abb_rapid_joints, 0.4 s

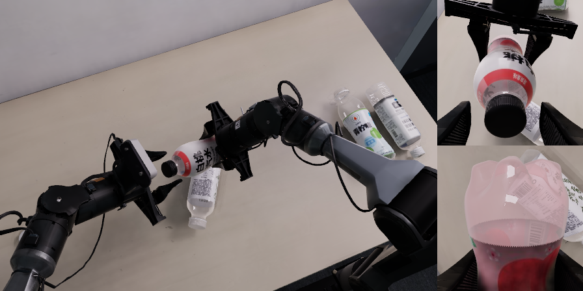R joints 20 96 -68 26 45 87, 343 -100 164, 28 43 -86, -94 -8 -34, 54. L joints -25 92 -60 -71 43 109, 307 4 232, 26 -80 -54, -96 -17 -21, 54. Camera 1 18 945, 40 -16 -90, -36 -93 0
T_ROB_R: MoveAbsJ [19.9,95.6,-67.6,25.6,45.2,87.0], vmax, fine, tool0;
T_ROB_R: g_MoveTo 53.6;
T_ROB_L: MoveAbsJ [-25.4,92.0,-59.7,-71.4,43.1,108.5], vmax, fine, tool0;
T_ROB_L: g_MoveTo 53.9;

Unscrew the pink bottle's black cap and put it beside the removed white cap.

T_ROB_R: g_MoveTo 13.6;
T_ROB_L: MoveAbsJ [-25.4,92.0,-59.8,-71.6,42.9,108.8], vmax, fine, tool0;
T_ROB_L: g_MoveTo 49.0;
